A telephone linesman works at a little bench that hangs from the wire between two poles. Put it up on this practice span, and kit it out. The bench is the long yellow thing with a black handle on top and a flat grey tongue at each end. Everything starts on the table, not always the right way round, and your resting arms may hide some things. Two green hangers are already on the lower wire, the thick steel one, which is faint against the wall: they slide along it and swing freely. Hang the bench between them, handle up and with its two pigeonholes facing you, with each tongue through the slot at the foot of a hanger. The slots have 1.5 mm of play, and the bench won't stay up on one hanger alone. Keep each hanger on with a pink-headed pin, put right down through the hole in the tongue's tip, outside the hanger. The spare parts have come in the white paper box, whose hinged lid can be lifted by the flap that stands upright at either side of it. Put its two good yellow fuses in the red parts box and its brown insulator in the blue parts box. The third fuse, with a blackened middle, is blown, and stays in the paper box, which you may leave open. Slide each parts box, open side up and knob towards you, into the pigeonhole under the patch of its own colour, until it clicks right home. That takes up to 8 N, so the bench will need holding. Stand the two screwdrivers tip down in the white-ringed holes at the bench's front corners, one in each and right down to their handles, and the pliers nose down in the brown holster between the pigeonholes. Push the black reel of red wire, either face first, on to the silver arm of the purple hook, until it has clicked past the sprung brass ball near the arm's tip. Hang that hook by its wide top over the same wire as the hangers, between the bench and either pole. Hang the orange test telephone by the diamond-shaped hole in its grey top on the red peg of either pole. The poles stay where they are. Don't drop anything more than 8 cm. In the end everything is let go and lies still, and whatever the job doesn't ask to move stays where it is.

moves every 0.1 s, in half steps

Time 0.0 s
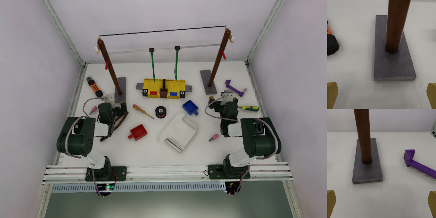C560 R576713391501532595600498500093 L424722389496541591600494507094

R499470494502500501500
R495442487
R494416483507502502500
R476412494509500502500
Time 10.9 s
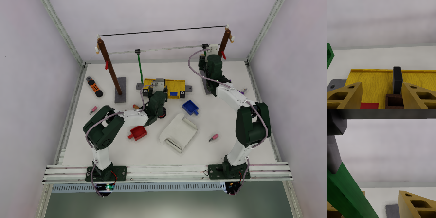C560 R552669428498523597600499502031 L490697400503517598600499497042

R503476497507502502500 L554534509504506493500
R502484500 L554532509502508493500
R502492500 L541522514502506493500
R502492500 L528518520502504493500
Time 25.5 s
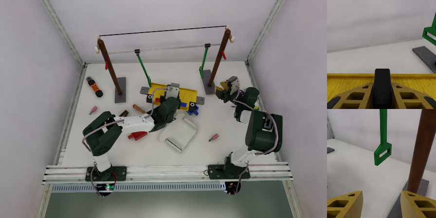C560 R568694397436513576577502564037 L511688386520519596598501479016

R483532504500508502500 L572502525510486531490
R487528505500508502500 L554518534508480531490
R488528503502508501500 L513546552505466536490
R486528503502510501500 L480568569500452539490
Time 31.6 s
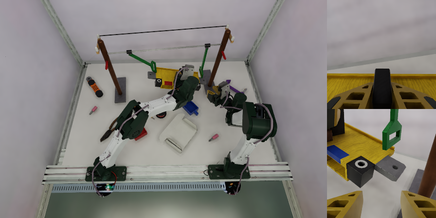C560 R560705399438513578578501562037 L521690416492516598598521505016

L491512506501492510490
L491510506500492508490
L489510507502492508490
L489510505500492508490
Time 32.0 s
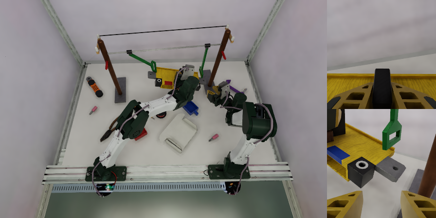C560 R560705399438513578578501562037 L521690416491516598597522505016

L489510505500492508490
L489510505502492508490
L489510505501492506490
L489510505501492506490
L491510504501492506490
L489508505501492506490
L489510505501492506490
L489508505501492506490
L489510505501492506490
L489510505501492506490
L489510505501492506490
L491510504501492506490
L489510505501492506490
L488508503501494506490
L488506503501494504490
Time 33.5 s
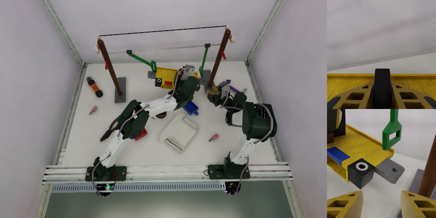C560 R560705399438513578578501562037 L521691417491516598597524505016

L490506502501494504490
L488536501497494505490
L487566499494496508490
L487570499494496508490
L486590495490498509490
L486610493486498512490
L483616492485498512490
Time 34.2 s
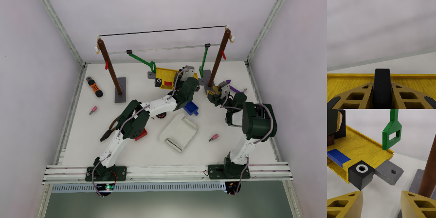C560 R560705399438513578578501562037 L521693417491516598597525505016

L483618492484498510490
L480592493488498503490
L477566491493498498490
L473556492494498493490
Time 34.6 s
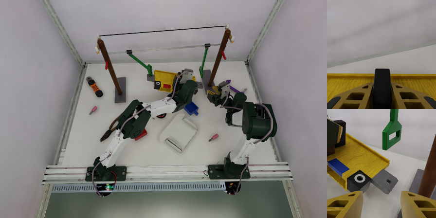C560 R560705399438513578578501562037 L519698416490518598596527505016

L473550490496498491490
L471546491495498489490
L472538489497498486490
L472530489498498484490
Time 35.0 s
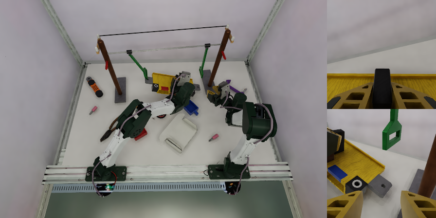C560 R560705399438513578578501562037 L516704416489519598596528506016

L472524487497500482490
L470518487499500482490
L470510487499500480490
L473496490502500477490
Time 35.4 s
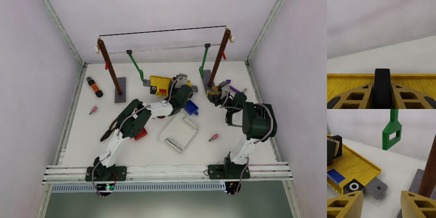C560 R560705399438513578578501562037 L512707416487519597596527507016

L473492492502502477490
L482474494506504474490
L489460497508504473490
L495462495506506474490
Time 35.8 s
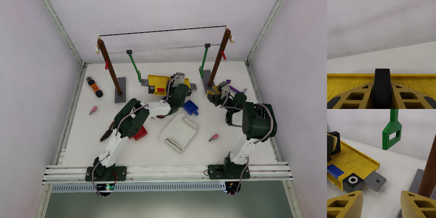C560 R560705399438513578578501562037 L510704417487517598597522509016

L498472490505506478490
L499486490501506481490
L498498490500506484490
L497504488498506486490
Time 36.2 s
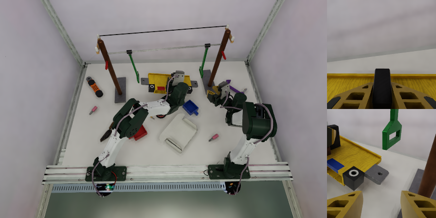C560 R560705399438513578578501562037 L510701417488514598598519509016

L497504488497506486490
L497506488497506486490
L497506488497506486490
L497506488497506486490
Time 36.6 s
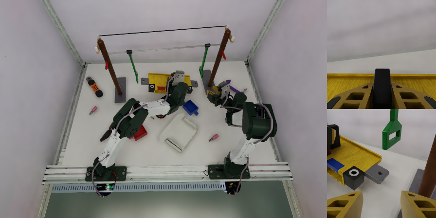C560 R560705399438513578578501562037 L510701417488514598598519509016

L497506488497506486490
L497506488497506486490
L497506488497506486490
L498504490497504488490
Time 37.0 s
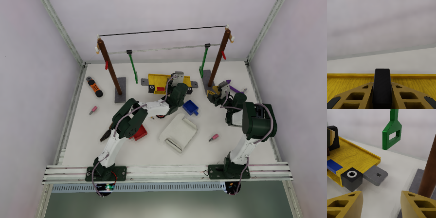C560 R560705399438513578578501562037 L509701416490516598598517508016

L500500494499502490490
L500500498499500494490
hold
L500504498
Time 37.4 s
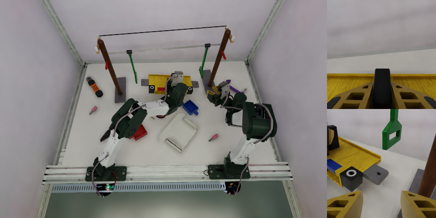C560 R560705399438513578578501562037 L509701416491516598599514507016

hold
hold
L497480495
L496456493
L497442495499500504490
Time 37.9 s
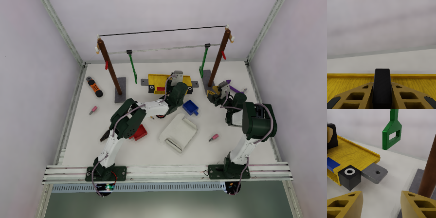C560 R560705399438513578578501562037 L509699415491516598599514507016

L498438499500498508490
L503452505500498516490
L505466513499496527490
L504480509498496525490
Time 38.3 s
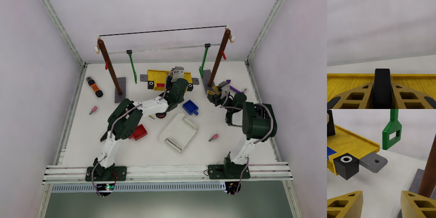C560 R560705399438513578578501562037 L509691416491515598598517506016

L500492508497496521490
L499504504498494515490
L497508503497494513490
L497506505499494511490
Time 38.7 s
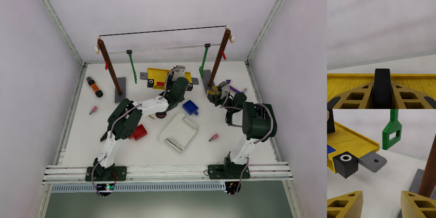C560 R560705399438513578578501562037 L510690416491515598598521506016

L497506505499494511490
L499504504498494509490
L497504505498494509490
L499504504498494509490
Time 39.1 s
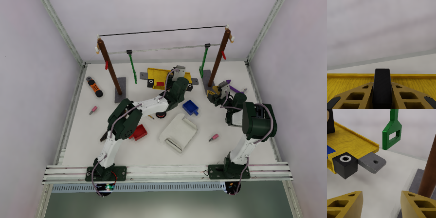C560 R560705399438513578578501562037 L510691416491516598597522505016

L499502504500494508490
L499502504500494508490
L499502504500494506490
L499502504500494506490
L499502504500494506490
L499502504500494506490
L499502504500494506490
L499502504500494506490
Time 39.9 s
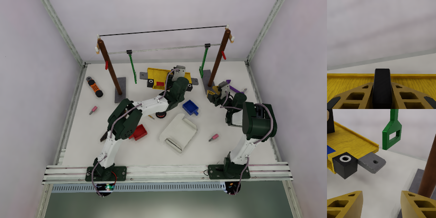C560 R560705399438513578578501562037 L510690416490516598597523506016

L499504504500494506490
L499510502500496506490
L500518502498498507490
L502524500496498507490
